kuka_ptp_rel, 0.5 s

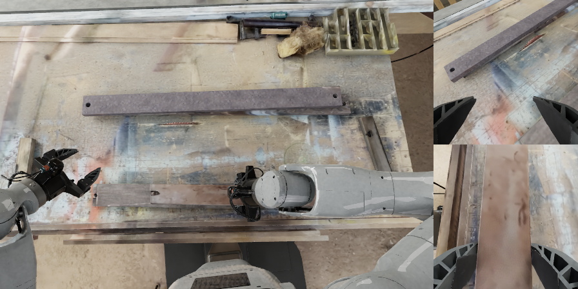R joints -15 -29 -24 -135 52 45 4, 215 -59 65, 4 41 -91, 99 -10 0, 59. L joints 122 -47 -129 -115 -5 32 -67, 343 367 146, 56 -38 -74, -66 -74 -12, 79. Camera 169 -16 911, 24 1 -97, -9 -100 -3

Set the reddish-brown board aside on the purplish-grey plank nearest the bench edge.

R: PTP_REL {A1 2.06, A2 -1.23, A3 -4.53, A4 1.14, A5 0.66, A6 -2.59, A7 -2.17}
R: GRIP(38.7)
L: PTP_REL {A1 -2.15, A2 2.96, A3 2.98, A4 1.07, A5 0.31, A6 0.59, A7 0.13}
